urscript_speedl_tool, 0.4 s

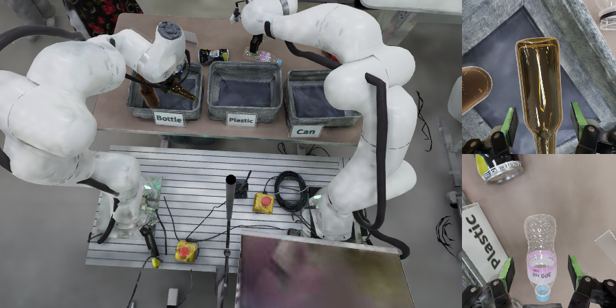R 119 927 799, 0 100 0, 34 0 94, 74. L -225 956 636, -17 98 11, 53 -1 85, 69. Camera 1004, 1 94 33, 100 -1 0

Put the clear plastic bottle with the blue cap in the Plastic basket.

speedl(in_tool([0.002, 0.002, 0.113, 0.00, 0.00, 0.00]), a=5) # right
rq_move(51) # right
speedl(in_tool([0.164, 0.082, -0.124, -0.02, 0.01, 0.08]), a=5) # left
rq_move(47) # left
